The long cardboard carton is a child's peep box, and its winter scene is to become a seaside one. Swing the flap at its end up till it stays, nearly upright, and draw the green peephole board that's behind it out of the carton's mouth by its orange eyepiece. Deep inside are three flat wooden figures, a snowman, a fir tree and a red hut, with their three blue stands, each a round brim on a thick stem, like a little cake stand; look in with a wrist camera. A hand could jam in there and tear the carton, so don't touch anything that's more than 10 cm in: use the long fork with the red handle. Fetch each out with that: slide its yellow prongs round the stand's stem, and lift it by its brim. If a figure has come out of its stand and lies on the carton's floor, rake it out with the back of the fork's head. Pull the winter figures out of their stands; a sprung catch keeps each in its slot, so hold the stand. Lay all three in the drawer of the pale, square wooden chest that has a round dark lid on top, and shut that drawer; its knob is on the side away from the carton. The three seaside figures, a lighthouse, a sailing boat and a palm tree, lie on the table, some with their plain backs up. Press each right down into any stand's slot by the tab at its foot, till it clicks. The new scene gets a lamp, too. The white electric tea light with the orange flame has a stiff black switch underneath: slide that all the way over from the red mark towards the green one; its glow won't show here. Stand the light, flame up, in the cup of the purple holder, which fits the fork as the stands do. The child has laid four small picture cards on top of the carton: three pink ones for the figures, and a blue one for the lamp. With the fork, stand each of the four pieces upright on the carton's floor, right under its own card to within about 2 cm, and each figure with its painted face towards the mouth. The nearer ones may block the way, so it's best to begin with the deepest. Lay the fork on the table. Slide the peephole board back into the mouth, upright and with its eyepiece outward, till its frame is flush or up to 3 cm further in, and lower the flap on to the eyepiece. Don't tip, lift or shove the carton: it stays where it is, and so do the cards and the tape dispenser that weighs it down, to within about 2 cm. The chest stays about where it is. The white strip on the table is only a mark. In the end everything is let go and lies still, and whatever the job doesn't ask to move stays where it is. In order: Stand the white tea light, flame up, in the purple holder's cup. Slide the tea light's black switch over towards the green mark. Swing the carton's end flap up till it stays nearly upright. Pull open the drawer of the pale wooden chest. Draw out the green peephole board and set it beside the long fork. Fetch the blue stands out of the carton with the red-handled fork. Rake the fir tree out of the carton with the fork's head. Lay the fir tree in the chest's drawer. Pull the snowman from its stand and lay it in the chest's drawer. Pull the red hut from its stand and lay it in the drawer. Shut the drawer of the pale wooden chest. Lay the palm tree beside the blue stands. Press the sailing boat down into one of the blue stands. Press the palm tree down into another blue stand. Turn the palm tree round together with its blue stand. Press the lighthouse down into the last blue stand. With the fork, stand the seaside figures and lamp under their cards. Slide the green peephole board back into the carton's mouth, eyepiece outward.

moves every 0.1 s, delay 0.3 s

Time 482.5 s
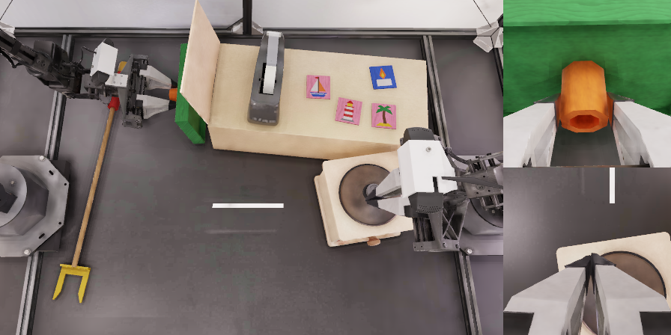C572 R544638284444583502500498600000 L464684351598521497497500400032

L502495505
L502495505
L502495503
L501495504
L502495504
L502495504
L502495504
L501495504
L502494504
L502494504
L501495504
L501495504
L502495504
L502495503
L502495504
L502495504
L501495504
L501495504
L501495503
L501495503
L501495504
L504496503
L507496503
L508496503
L509496502
L508497503
L507497503
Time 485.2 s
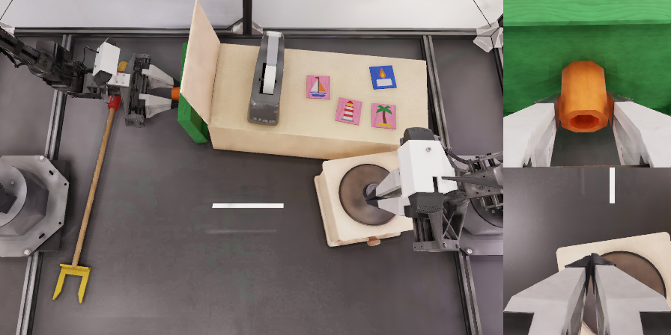C572 R544638284444583502500498600000 L465684352598520498498500400032

L508497503
L509497503
L508497503
L506499502
